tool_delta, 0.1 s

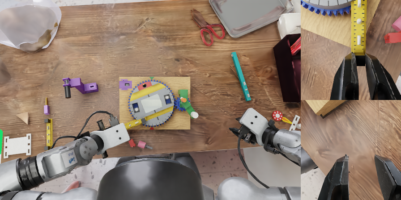R 260 643 83, -47 80 38, 61 -3 80, 31. L -106 653 63, 36 85 38, 38 24 -90, 12. Camera 737, 0 97 24, 100 0 0

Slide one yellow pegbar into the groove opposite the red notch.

R500500500500500500501 L505500501500500499488
